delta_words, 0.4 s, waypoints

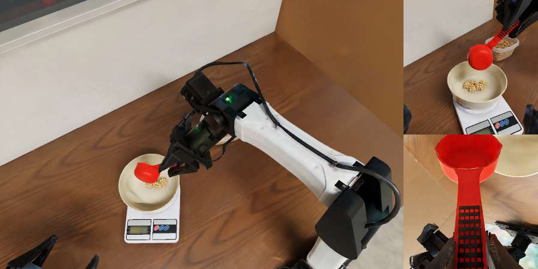R -77 548 212, -69 60 -40, 71 64 -28, 20. L -241 530 39, 37 24 90, 93 0 -38, 88. Camera 792, 0 88 48, 100 0 0

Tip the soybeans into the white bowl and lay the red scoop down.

R right 59 down 19 away 5 tipaway 21 ccw 10 tipleft 3 close 20 L right 0 open 1
